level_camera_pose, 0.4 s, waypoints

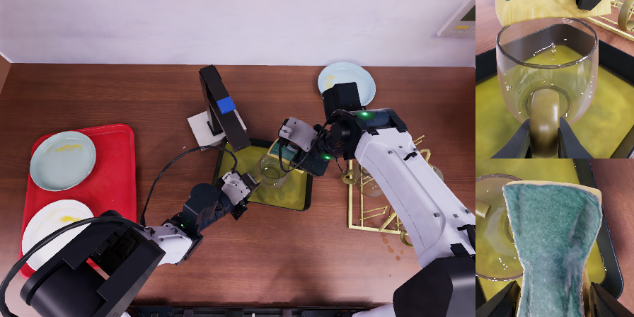R 150 588 230, -31 94 16, 47 1 88, 45. L 40 643 177, 75 35 56, 60 -1 -80, 17. Camera 707, 0 93 36, 100 0 0
R537647308469594516547501588045 L510661294575535556560499420017

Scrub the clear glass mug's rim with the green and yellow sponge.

R539646309470594516547500589000 L510661294575535556560499420000
